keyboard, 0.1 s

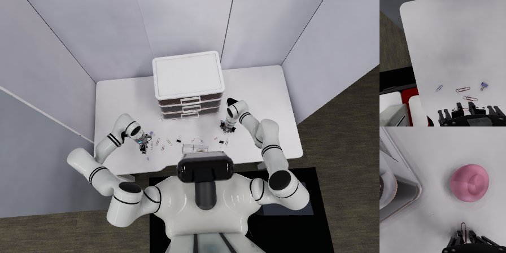R 197 1311 401, 1 100 1, 91 -1 -40, 19. L -244 1186 285, 0 100 0, 7 0 100, 19. Camera 1324, -1 95 31, 100 1 0

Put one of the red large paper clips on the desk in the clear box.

R> f1 L> z2
